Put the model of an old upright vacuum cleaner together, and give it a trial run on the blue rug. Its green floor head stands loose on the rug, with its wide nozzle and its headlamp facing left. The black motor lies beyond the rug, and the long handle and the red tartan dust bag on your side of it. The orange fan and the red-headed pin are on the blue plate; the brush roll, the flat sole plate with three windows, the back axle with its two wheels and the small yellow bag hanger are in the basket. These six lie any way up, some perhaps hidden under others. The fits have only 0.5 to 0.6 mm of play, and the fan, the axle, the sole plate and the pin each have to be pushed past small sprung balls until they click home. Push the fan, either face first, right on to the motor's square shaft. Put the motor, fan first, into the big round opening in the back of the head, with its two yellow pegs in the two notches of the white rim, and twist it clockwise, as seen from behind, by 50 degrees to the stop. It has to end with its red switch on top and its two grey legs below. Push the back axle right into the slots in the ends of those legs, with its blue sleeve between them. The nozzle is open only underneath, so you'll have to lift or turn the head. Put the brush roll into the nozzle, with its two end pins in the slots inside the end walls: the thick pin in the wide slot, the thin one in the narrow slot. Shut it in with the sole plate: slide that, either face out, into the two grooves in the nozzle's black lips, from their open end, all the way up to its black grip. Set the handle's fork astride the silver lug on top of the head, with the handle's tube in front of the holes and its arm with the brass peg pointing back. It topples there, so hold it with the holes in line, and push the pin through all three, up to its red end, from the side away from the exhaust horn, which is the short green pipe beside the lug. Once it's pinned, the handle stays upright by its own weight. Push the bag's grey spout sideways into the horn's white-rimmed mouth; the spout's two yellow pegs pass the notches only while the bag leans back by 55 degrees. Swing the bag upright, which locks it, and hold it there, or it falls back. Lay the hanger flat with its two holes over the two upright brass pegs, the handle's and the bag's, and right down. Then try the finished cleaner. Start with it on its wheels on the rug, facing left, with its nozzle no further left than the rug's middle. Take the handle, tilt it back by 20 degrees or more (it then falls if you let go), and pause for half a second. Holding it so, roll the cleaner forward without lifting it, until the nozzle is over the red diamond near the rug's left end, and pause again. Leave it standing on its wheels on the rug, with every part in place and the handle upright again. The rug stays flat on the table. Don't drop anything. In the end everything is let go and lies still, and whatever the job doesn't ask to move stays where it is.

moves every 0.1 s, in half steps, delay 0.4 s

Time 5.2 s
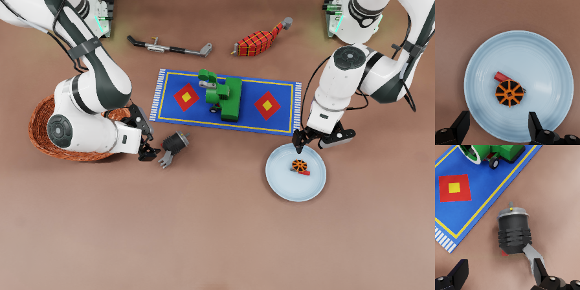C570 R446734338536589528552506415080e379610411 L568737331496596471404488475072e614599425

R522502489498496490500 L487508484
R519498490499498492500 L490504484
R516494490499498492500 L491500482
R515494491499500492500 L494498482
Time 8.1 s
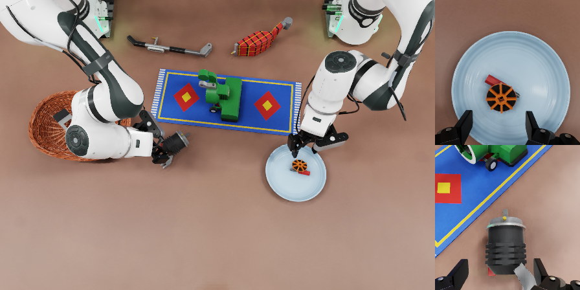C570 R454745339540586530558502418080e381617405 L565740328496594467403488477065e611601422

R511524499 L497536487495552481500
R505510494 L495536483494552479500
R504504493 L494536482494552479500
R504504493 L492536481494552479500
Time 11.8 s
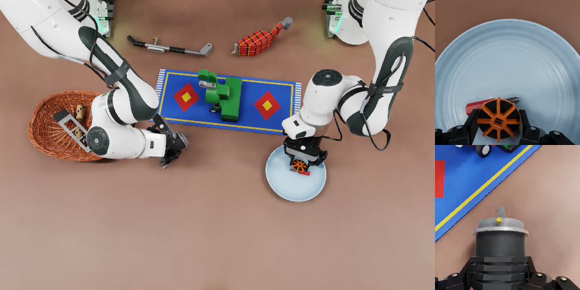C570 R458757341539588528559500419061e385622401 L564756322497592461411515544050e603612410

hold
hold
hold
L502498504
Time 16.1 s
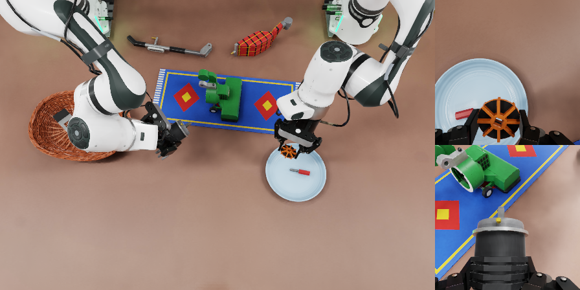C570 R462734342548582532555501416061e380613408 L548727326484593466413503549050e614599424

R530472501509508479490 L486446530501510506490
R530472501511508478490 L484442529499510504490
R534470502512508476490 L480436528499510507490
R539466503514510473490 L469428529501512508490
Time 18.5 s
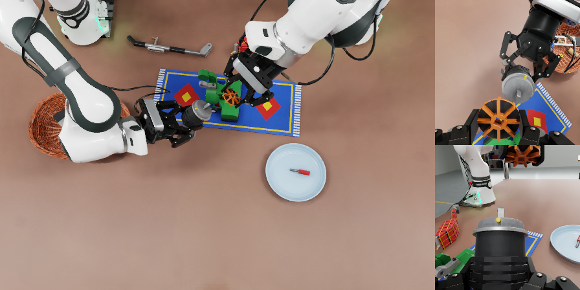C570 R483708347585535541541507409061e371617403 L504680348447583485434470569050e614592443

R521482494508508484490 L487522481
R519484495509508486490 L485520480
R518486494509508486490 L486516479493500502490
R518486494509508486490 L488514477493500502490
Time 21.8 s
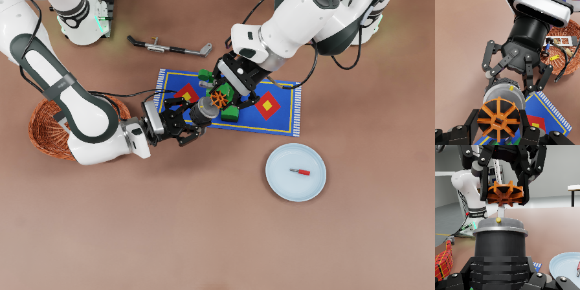C570 R490702347591515538537510408061e369621400 L497682347446583486438472573050e612594437

L496500502
hold
hold
hold
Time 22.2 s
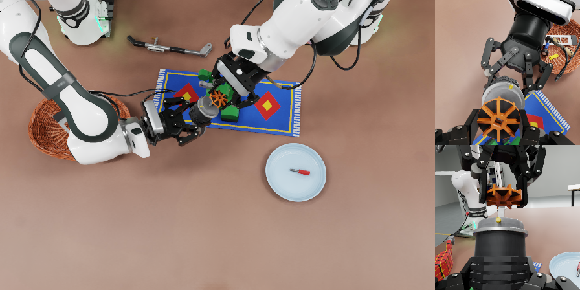C570 R489701347591516538537510408061e369620400 L496683348447583487437471572050e612594437

hold
hold
hold
L499502502
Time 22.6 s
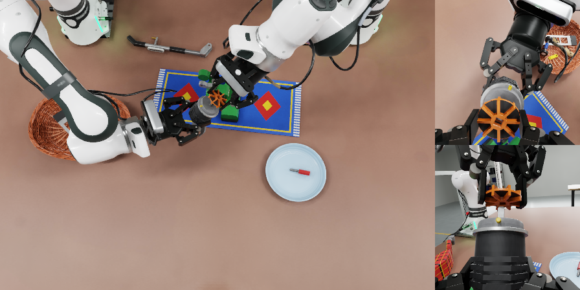C570 R489701347591516538537510408061e369620400 L496683348447584487437471572050e611595436

L497504503
L496508502
L494510501
L493512499
L493512496
L494508495
L494504495
L495502496
L495502496
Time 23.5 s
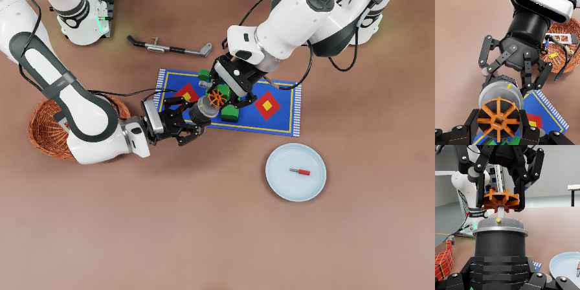C570 R489701347591516538537510408061e369620400 L495684349447584488437471572050e611595436

L497502497
L497502497
hold
hold
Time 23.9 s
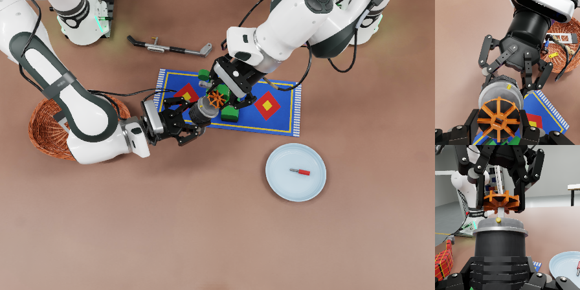C570 R489702347591516538537510408061e369620400 L495685348447584488437471572050e611595435

hold
hold
L497506500
L494510498
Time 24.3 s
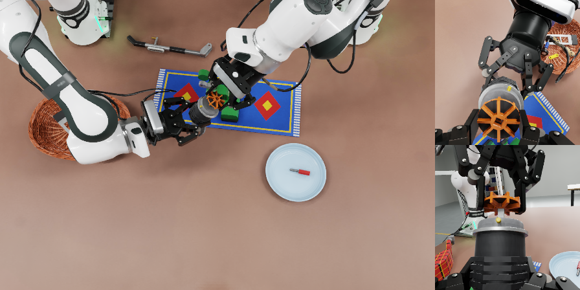C570 R489702347591516538537510408061e369620400 L495685348447584487437470572050e611595435

L491516498499500502490
L488520498
R505496504 L490518500
R505496504 L490520500
R505498504 L493518499
L496512499
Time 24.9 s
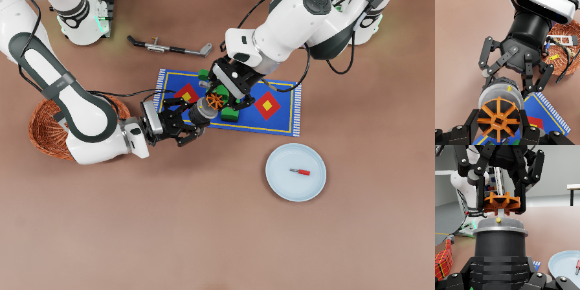C570 R489702346591516538536510407061e369620400 L494686348446583487437471572050e611596434

L498508499
L498506499
L498506499
L498506499
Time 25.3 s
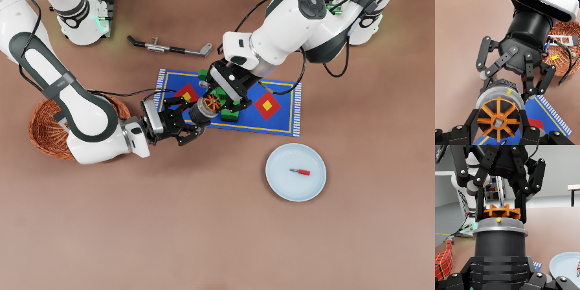C570 R489702347591516538537510408061e369620400 L492688348446583487437471572050e610596432

L498506499
L498506499
L498506499
L498504499
L500504500
L500504500
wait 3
R502498501
R502498501 L500502500500500500518
R502498501 L500502500500500500518
R502498501 L500502500500500500518
L500500500500500500513
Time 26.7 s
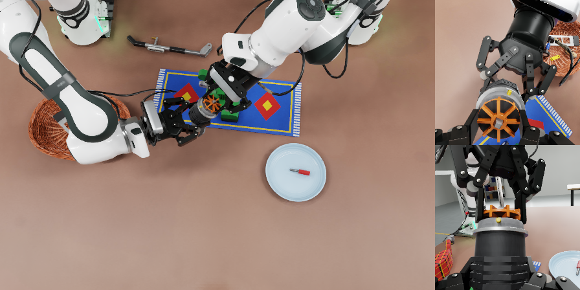C570 R489702347591516538537510408061e369620400 L492689347446583487437471572050e610597432

R494504492 L501492498
R489508488 L501484498
R489506488 L501484498
R489506488 L503488500
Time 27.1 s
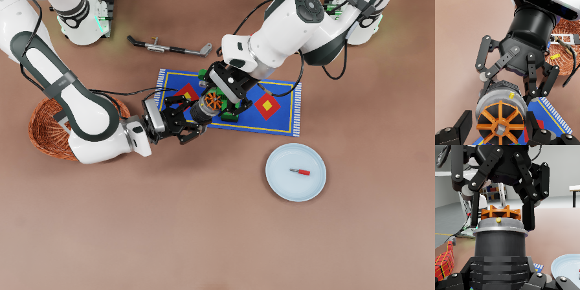C570 R491701348591515539538510408061e370620400 L492690348446583487437470572067e609597431

R491506492 L505492504
R495504496 L506496505
L506496505
L506496505
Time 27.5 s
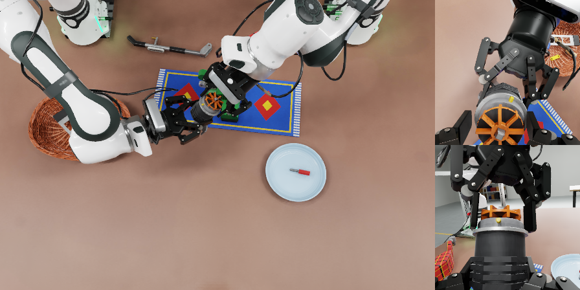C570 R490701348591516539538510408061e370620400 L491690347446583487437470572067e609597430

L506498505
L506502505
L512496507
L516490508
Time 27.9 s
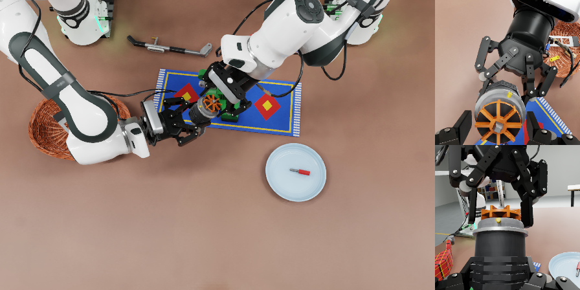C570 R489701347591516538537510408061e370620400 L491689347446583487437470572067e609597431

L530474511
L541460516501502498500
L548472529499510494500
L550490540495518491500
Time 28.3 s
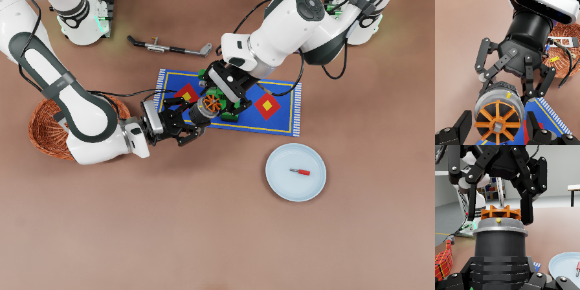C570 R489701347591516538537510408061e370620400 L491688347446583486437471572067e610597432

R491500505499502504490 L541526554492528488500
R480500509498504506490 L531556564491534485500
R476498511496506507490 L521560556493532487500
R450494521494510513490 L517566555493534487500
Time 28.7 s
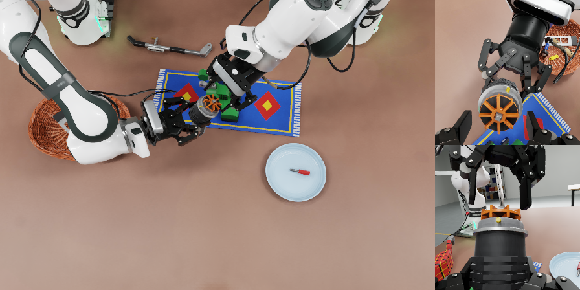C570 R489702347591516538537510408061e370620400 L495684349447584486438473573067e611595436

R425490532491516521490 L514566553490536487500
R416488537488516521490 L512560549490534487500
R404486545486518527490 L511560547489534488500
R399488552484520529490 L507560545489534488500
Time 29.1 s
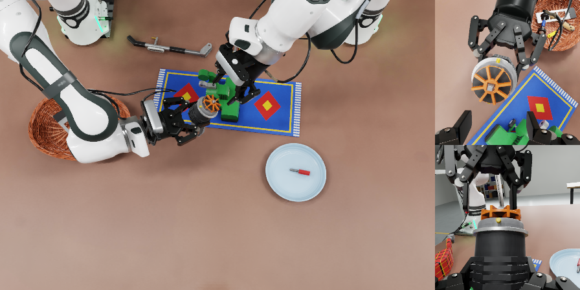C570 R488703347591517537536511407061e369619401 L499690357452587490447481583067e612593441

R395490553483522530490 L507562545489536488500
R418492544487516523490 L502548533491528492500
R415492544487516523490 L499548533492528494500
R413492540485518524490 L498554534492532494500
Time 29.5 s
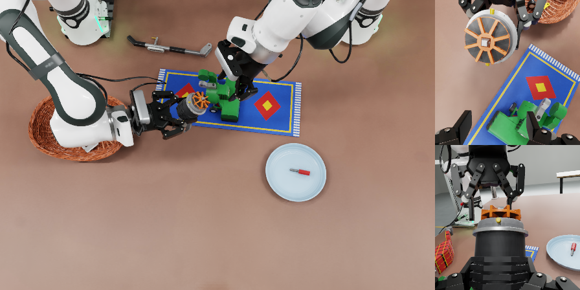C570 R479703351592526530527511405061e367610410 L502699364457590494460487591067e611593441

R405492541484520526490 L498564540494536492500
R421490534486516520490 L493552531497528495500
R417486535485516521490 L492556532497528495500
R411484536485518521490 L492558535497532495500
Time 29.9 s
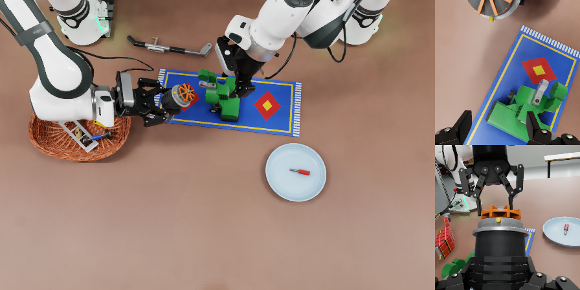C570 R467703357590538521518510402061e368599426 L504705371462593495472493596067e611593441

R407486535484520523490 L492564538495534493500
R422482529488518518490 L492554532497528497500
R429480527488516518490 L490548528497526497500
R437478523490516515490 L490542525498524499500
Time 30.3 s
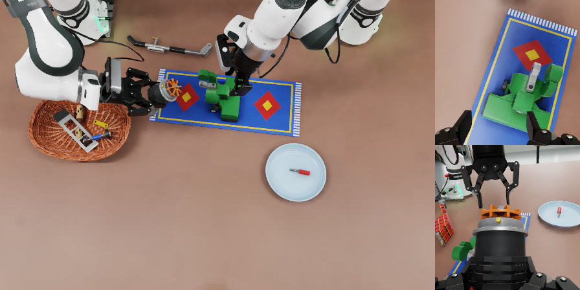C570 R457704362587548512510507401061e371593441 L506712376467594498484497599067e610594440

R444480519491516514490 L489540522498522499500
R449478515494514511490 L489536520500520500500
R457478511494512508490 L489532517500518500500
R464478509495512506490 L489528514500516500500
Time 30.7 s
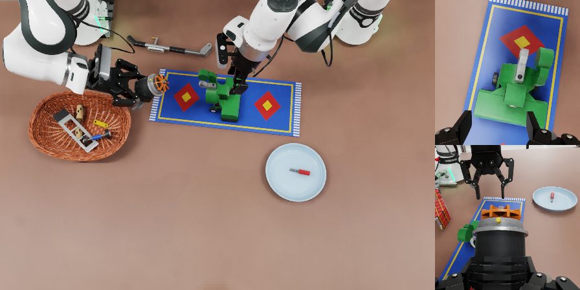C570 R447704366582557504503502400061e375591455 L507719381471596500496499600067e609595438

R469478506495510506490 L487526513500514500500
R472478506495510506490 L487524513500514503500
R473476504496510505490 L490526512500514503500
R473476504496510505490 L491526511500514503500
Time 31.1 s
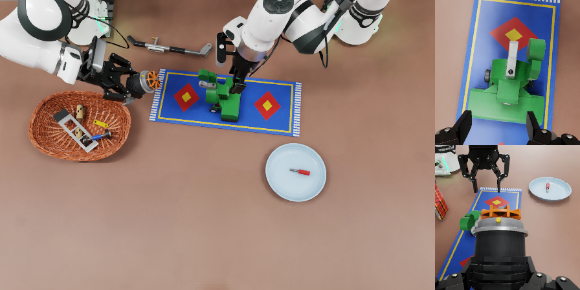C570 R441704369579561499499499400061e377591464 L507723384473596501503500600067e608595437

R479476504496508502490 L490522510502510501500
R485476503496508502490 L487518507500508503500
R490476500497506500490 L486514504500508503500
R493476499497506500490 L486512501500506503500
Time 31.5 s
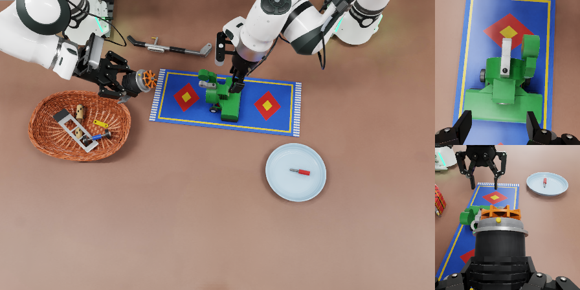C570 R438705370577563496496498400061e378591469 L507725385474597502508500600067e608596436

R494476498 L486512501500506503500
R495476496 L486512501502504504500
R496478499 L487510503
R499484502 L490508500
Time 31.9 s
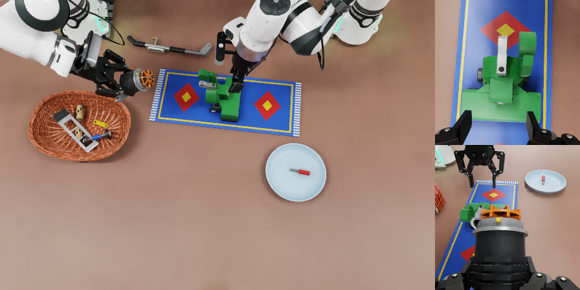C570 R436705371576564494495497400061e379591472 L508726386475597502510501600067e607596435

R502490504 L493504499
R502498504 L494498498
L494494498
L497492497
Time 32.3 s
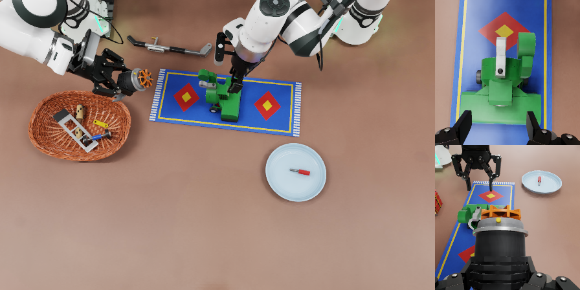C570 R435702370576564492493496400061e379591474 L507727386474597502511501599067e607596434

L498494499
hold
hold
hold
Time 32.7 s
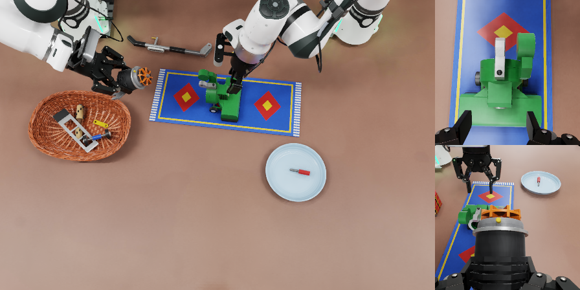C570 R435701370576565491492496400061e379592476 L506728386473596503512501599067e607597433

hold
hold
hold
hold
hold
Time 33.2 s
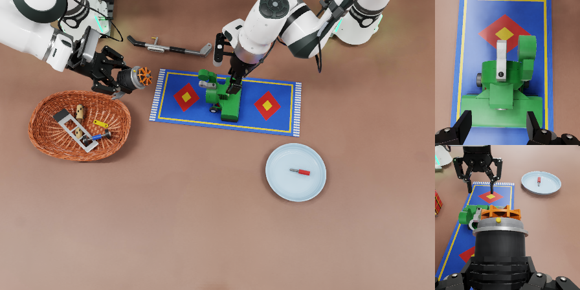C570 R435701371576565492492496400061e379592476 L506727386473596502512501599067e607597433

hold
R501498496
R501498496
R501498496
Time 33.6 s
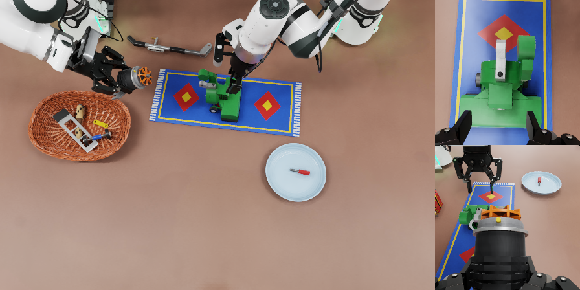C570 R435702371576564492492496400061e379592476 L506727386473596503511500599067e607597433

hold
hold
hold
hold
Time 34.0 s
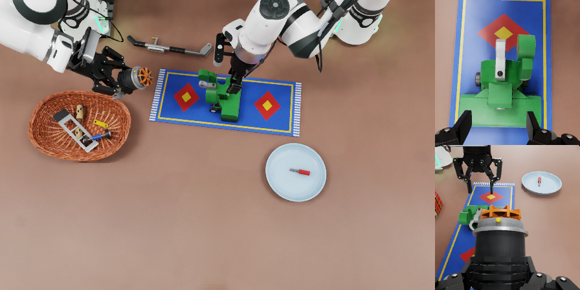C570 R436702371576564492492497400061e379592475 L506727386473596503511500599067e607597433

L493528499
L487552500498502499500
L482572500
L477576499
L472574500
L471564497
L473554496
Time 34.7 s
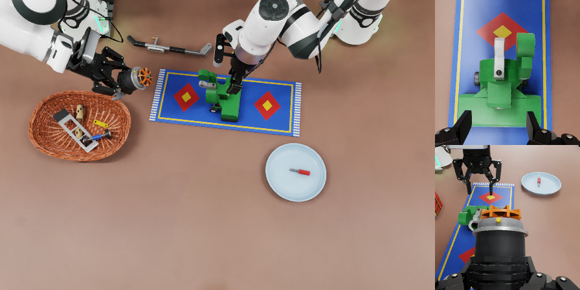C570 R436701370576564492492496400061e379592475 L506729387474597504513500599067e606598432

L474544494
L478534495
L480530496
L481530498
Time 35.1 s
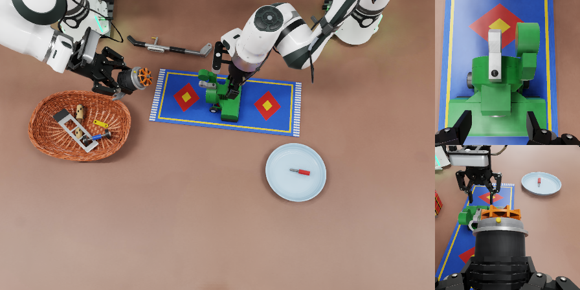C570 R436701370576564492493496400061e379592475 L505738387474597505514499599067e603601426

L481532498
L481534498
L481532498
L484526497
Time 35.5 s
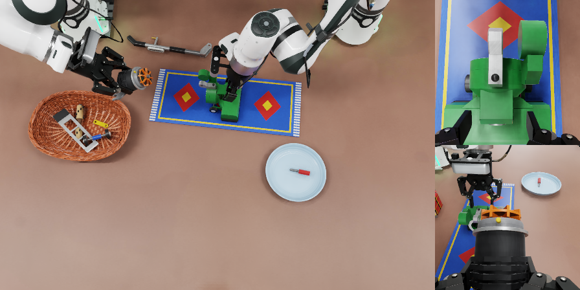C570 R436701370576564492493496400061e379592475 L503742387474597505514499599067e601604423

L484522497
L487518497
L487516497
L487514497
